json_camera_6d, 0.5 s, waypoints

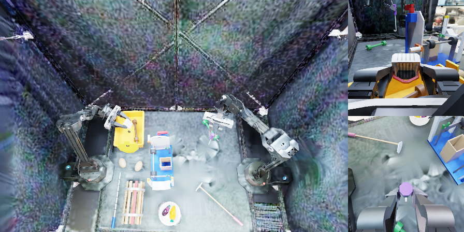R 202 103 1059, -22 86 45, -92 -33 19, 16. L -278 46 1210, 92 37 -9, -38 83 -42, 41. Camera 1236, -1 -45 -89
{"right": {"position": [0.202, 0.103, 1.059], "rotation": [-0.316, 0.376, -0.871, -0.924, -0.332, 0.192], "gripper": 0.016}, "left": {"position": [-0.278, 0.046, 1.210], "rotation": [0.078, -0.422, -0.903, -0.376, 0.827, -0.418], "gripper": 0.041}}

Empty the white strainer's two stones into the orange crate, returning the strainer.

{"right": {"position": [0.202, 0.103, 1.059], "rotation": [-0.316, 0.376, -0.871, -0.924, -0.332, 0.191], "gripper": 0.000}, "left": {"position": [-0.278, 0.045, 1.202], "rotation": [0.426, -0.259, -0.867, -0.358, 0.831, -0.424], "gripper": 0.034}}
